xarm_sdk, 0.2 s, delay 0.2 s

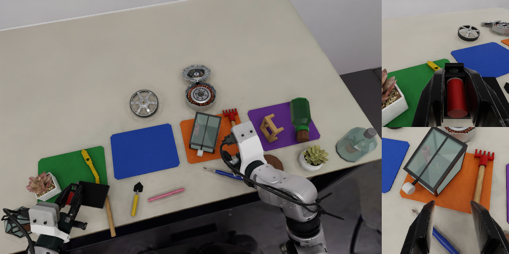R 325 -100 79, 79 18 -59, 22 -98 0, 43. L 296 285 93, 92 -35 -16, -36 -93 0, 20. Camera 68 60 712, 47 -10 -88, -20 -98 0
right.set_servo_cartesian([325.5, -99.8, 79.5, -179.8, -53.8, 12.6])
right.set_gripper_position(438)
left.set_servo_cartesian([295.6, 285.4, 92.9, 179.2, -80.6, -20.2])
left.set_gripper_position(204)

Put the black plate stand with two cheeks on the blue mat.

right.set_servo_cartesian([302.7, -60.8, 84.7, -179.2, -54.4, 20.7])
right.set_gripper_position(583)
left.set_servo_cartesian([316.8, 234.0, 94.4, 184.7, -79.5, -34.0])
left.set_gripper_position(0)
